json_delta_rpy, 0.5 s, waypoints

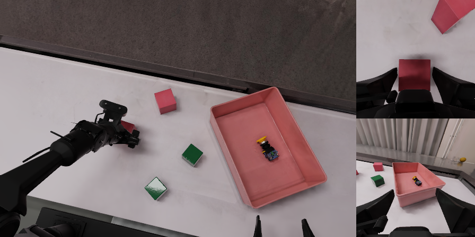R 176 -264 150, 97 13 -21, 16 -98 13, 100. L 341 211 39, 34 -5 -94, -12 -99 0, 88. Camera 163 -9 754, 35 7 -94, 22 -98 0

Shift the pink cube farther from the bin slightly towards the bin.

{"left": {"position": {"x": -1.2, "y": 1.0, "z": -4.6}, "rotation": {"roll": 0.1, "pitch": 0.0, "yaw": 0.1}, "grip": 0.47}}
